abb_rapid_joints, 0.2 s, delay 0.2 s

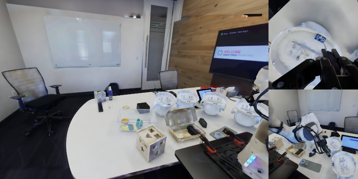R joints -126 44 64 -127 -90 148 39, 312 -522 263, 17 -38 -91, 63 75 -19, 14. Camera -150 634 655, 89 -29 -35, -29 -96 3
MoveAbsJ [-125.8,43.7,63.9,-127.1,-89.9,147.7,39.5], vmax, fine, tool0;
g_MoveTo 13.7;

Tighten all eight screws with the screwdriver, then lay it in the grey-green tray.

MoveAbsJ [-125.9,43.8,64.2,-127.2,-88.5,147.1,-19.7], vmax, fine, tool0;
g_MoveTo 0.0;
